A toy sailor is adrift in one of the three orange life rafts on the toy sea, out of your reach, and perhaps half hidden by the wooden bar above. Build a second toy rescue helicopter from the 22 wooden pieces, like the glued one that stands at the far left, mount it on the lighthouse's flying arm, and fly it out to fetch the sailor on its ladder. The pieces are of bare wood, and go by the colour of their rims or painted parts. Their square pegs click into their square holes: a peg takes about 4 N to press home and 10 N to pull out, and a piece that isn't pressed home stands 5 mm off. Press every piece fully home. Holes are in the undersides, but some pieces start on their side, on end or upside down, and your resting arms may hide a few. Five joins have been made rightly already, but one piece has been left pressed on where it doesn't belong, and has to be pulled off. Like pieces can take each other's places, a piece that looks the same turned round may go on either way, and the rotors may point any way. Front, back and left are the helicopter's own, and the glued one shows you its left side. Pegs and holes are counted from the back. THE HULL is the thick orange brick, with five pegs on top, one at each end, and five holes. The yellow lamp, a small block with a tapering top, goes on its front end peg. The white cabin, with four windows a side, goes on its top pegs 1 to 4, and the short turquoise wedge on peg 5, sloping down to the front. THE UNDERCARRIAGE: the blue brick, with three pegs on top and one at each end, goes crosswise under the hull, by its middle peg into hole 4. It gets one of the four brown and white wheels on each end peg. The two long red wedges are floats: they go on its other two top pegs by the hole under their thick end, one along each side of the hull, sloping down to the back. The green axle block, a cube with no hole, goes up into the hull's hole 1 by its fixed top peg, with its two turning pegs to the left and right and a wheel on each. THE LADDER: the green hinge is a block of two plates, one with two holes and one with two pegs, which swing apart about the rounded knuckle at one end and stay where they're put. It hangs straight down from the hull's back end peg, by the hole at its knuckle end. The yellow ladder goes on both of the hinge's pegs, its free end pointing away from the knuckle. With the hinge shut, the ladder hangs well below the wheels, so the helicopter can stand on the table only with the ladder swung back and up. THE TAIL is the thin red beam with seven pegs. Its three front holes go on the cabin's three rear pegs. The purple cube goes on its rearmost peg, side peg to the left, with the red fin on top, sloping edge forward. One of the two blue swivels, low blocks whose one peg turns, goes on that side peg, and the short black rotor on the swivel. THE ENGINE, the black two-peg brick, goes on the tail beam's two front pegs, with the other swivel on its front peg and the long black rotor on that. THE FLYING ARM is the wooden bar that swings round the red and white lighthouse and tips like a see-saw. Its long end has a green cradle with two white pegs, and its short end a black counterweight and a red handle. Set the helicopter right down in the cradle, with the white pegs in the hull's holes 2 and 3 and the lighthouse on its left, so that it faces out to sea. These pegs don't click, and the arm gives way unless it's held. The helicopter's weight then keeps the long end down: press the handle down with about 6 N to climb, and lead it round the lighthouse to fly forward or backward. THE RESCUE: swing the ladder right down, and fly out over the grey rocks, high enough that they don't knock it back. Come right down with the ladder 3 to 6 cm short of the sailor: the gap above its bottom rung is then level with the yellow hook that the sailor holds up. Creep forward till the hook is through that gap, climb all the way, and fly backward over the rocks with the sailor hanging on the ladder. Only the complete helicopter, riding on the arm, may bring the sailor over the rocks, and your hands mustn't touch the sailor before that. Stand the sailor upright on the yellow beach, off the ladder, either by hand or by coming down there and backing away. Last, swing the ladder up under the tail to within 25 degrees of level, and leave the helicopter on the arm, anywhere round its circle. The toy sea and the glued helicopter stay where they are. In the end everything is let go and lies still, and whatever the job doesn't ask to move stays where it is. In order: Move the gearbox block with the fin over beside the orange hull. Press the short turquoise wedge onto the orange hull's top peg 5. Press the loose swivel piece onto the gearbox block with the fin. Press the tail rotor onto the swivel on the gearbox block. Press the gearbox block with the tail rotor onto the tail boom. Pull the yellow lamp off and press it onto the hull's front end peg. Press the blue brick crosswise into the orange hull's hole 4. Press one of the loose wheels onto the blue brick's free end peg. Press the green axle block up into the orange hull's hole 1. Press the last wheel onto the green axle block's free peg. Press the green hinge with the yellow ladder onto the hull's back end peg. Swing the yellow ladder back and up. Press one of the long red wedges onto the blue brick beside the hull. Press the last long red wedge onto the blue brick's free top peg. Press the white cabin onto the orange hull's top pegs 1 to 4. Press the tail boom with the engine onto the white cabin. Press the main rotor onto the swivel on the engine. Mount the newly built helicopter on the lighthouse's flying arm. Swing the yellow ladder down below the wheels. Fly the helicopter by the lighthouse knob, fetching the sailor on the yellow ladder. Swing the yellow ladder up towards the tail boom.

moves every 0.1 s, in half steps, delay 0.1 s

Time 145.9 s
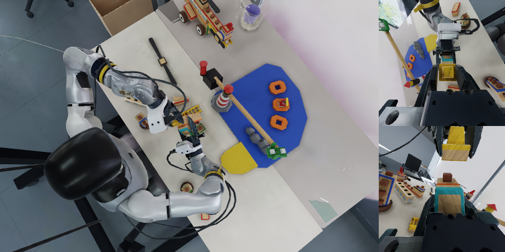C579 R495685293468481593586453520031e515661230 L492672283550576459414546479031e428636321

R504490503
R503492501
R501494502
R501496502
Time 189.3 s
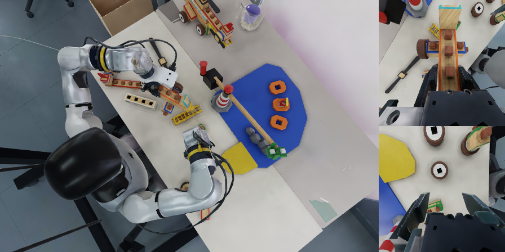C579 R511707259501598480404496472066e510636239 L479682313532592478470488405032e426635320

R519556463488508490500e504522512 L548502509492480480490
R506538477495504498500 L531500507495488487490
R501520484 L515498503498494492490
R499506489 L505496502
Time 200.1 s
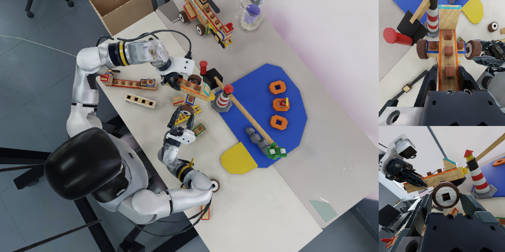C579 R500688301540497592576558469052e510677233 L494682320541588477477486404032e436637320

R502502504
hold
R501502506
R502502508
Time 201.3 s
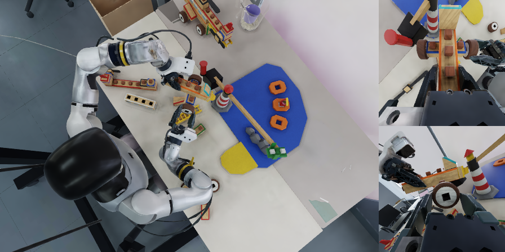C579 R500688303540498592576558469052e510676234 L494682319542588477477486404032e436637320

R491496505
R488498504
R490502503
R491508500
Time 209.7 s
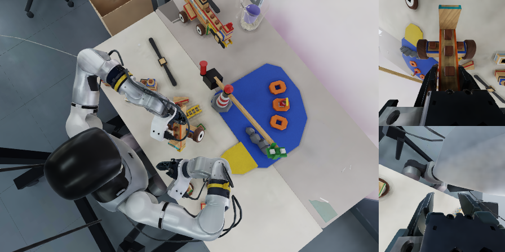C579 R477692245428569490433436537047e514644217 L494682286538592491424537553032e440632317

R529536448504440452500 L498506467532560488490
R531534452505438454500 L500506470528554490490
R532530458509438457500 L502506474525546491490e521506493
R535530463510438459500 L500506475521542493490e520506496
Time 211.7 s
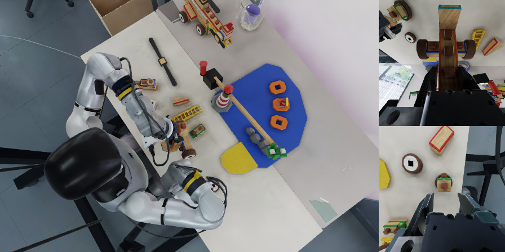C579 R496709231514597478419498441047e515646223 L494683276543590494468522592032e446631314

hold
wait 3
R506506499499498503500
R511510499
R513522500
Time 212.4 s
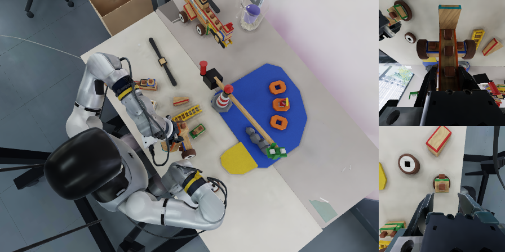C579 R495710230511597476419495442047e516647222 L494683276543590494468522592032e446631314

R514528501
R510522502
R511520503
R508520503e500500500
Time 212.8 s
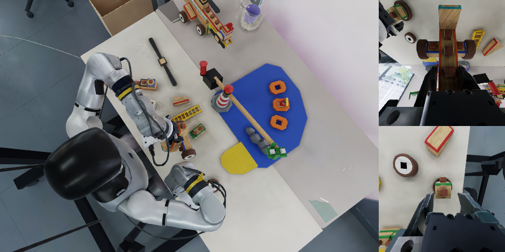C579 R497715229511597476419495442047e516651221 L494683276543590494468522592032e446631314

R507520501e501498502
R505516502
R501516497
R501516497
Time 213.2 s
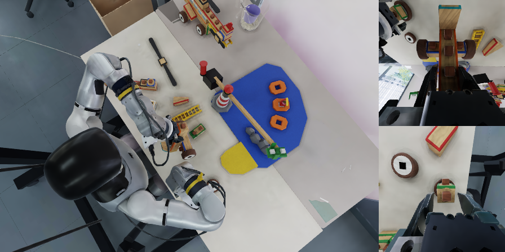C579 R498718229512597477419496442047e516652221 L494683276543590494468522592032e446631314

R504516498
R504516500e500496504
R504510500e501490506
R503504501
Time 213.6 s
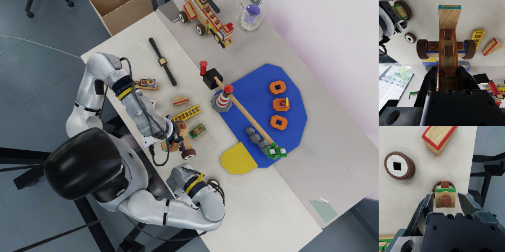C579 R498720229512597477419497441047e516653220 L494683276543590494468522592032e446631314

hold
hold
hold
R497500499499498503460 L510500485
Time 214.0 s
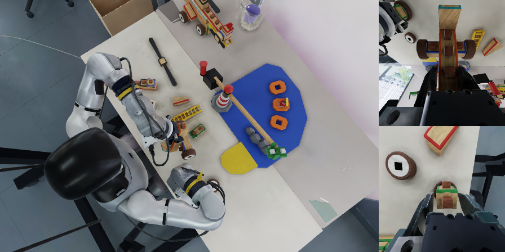C579 R498721228513597478419497441047e516652221 L494683276543590494468522592032e447631313

R497500499499498503460 L521500471
R498500501500500500465 L525498466
R501500502500500500469 L525494471
R500502500500500500469 L518492482
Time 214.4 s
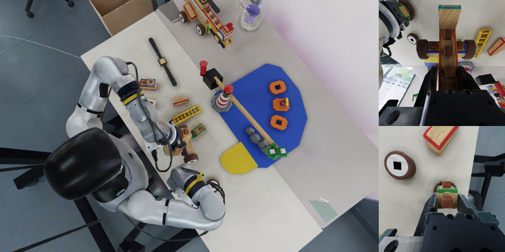C579 R498720228512597477420496440031e516652221 L497684271543590494469521593032e451631311

R500502500500500500469e500490504 L511492490
R502480504e498470505 L504492500
R503460505 L502494499
R514438513504506498490 L502494499
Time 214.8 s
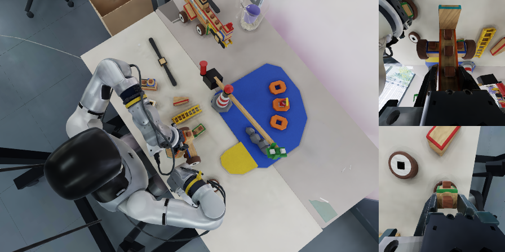C579 R500718230514597479420499440031e515648221 L498684270543590494468521592032e453631310

R519430519504512495490 L502494499
R547422546520524487490 L502496499
R560422563531532481490
R577414573544540477490e470450452
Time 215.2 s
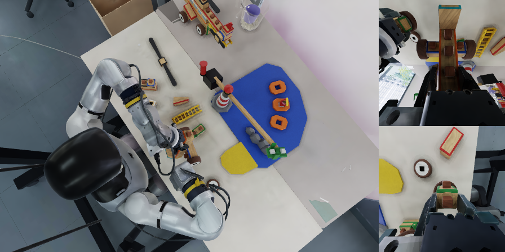C579 R506705236517598486413508452031e512638216 L498683270543590494468522592032e453631310

R581408577550540476490e469456458
R575404565553546485490
R567404555554546492490
R548406552554548503490
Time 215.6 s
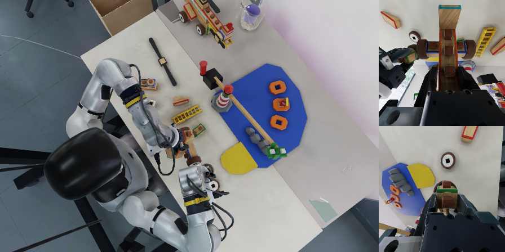C579 R518690247526596510405527483031e508632208 L498683270543590494468522592032e453631310

R530412548555546514490
R502426546551544532490
R489434549548540540490
R480438551546534548490
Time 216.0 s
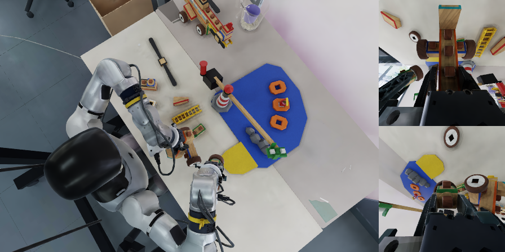C579 R521677254519593531402514517031e505631204 L498683270543590494468522592032e453631310

R474444550544530554490
R477442546541528557490
R480440544540526558490e496488505
R492438540538524559490e498488510
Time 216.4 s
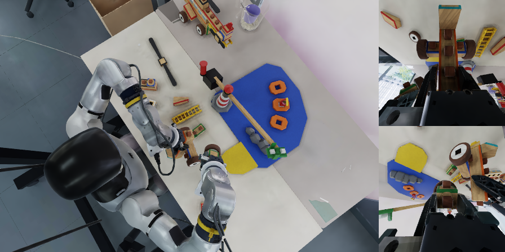C579 R517669261498586550409478534031e505631204 L498683270543590494468522592032e453631310

R502440538538524559490
R516450530537526562490
R523450526538526564490
R528462524536524565490
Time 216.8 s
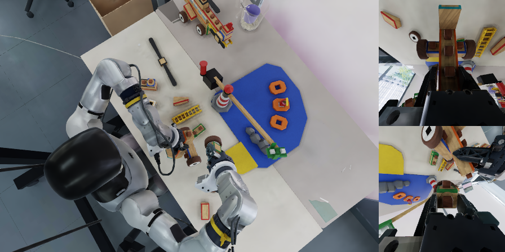C579 R520662266479570568430440540031e506631207 L498683270543590494468522592032e453631310

R532470522534522565490
R528490524528518567490
R526504527526516566490
R506526537520508568490
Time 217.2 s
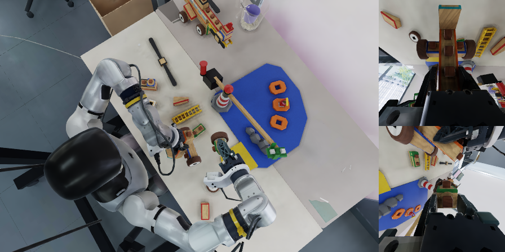C579 R524663270463547580467413536031e511636215 L498683270543590494468522592032e453631310

R489540544516504569490
R472554546509498568490
R469550544508500566490
R463538533507500555490
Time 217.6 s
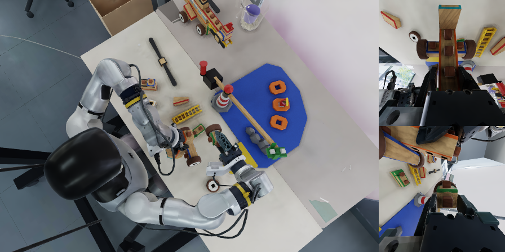C579 R518674278446523581507405532031e515644226 L498683270543590494468522592032e453631310

R466524520506502546490
R470496511509504529490
R471486509507502514490
R478478505506504503490
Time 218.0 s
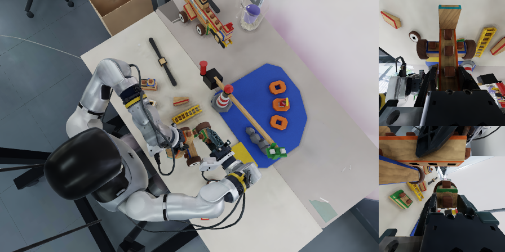C579 R512678279442512581526409532031e516649229 L498683270543590494468522592032e453631310

R483480507506504499490
R492486506504504500490
R498488505
R504486507506502499490
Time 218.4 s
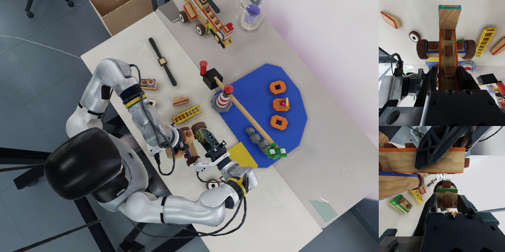C579 R509678279443511582527409532031e515645226 L498683270543590494468522592032e453631310

R504484507506502499490
R504484507505502497490
R504484507505502497490
R503488505
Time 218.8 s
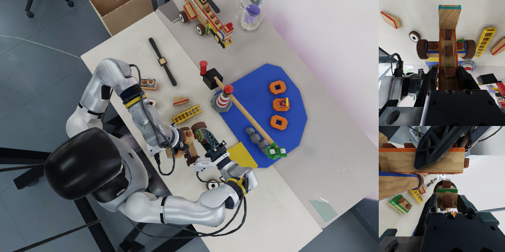C579 R510677280444511582527409530031e515645226 L498683270543590494468522592032e453631310

R502494504
R501496502
hold
hold
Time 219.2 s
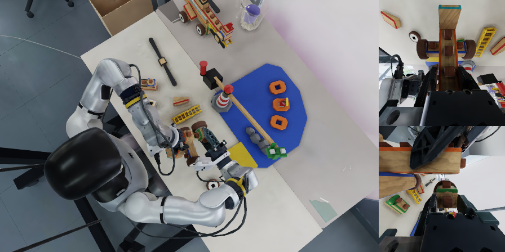C579 R510676280444510582527408529031e515644225 L498683270543590494468522592032e453631310

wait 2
R495498498501506502490
R486496496503512501490
R489496497501510502490
R488504499
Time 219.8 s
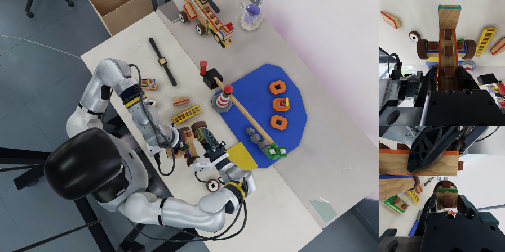C579 R509675279449509585528408526031e515642223 L498683270543590494468522592032e453631310

R493506499e501510486
R495502498e502512483
R496494502
R490494503
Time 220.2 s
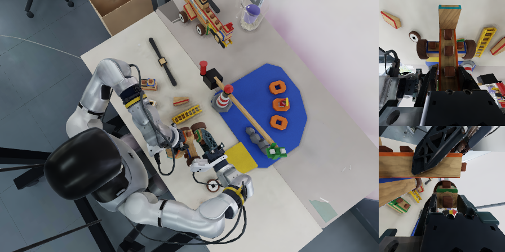C579 R509676279449510585528408528031e514642220 L498683270543590494468522592032e453631310

R492496502
R494496501
R493496499
R492498497
